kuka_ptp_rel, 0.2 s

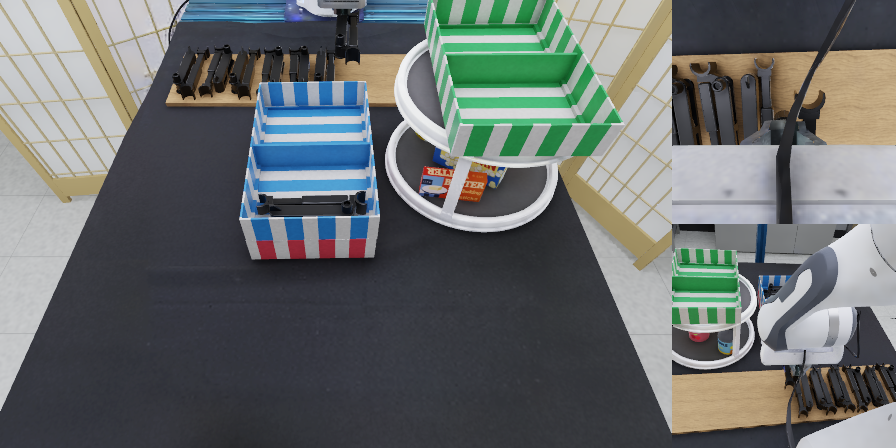R joints 8 -15 0 -168 3 143 49, 299 40 155, -16 0 -99, -1 100 0, 3. Camera 1133 71 566, -59 -3 -81, -5 100 0

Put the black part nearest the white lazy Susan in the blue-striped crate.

PTP_REL {A1 -1.67, A2 5.12, A3 -1.69, A4 9.17, A5 -2.94, A6 -4.33, A7 -4.99}
GRIP(0.0)
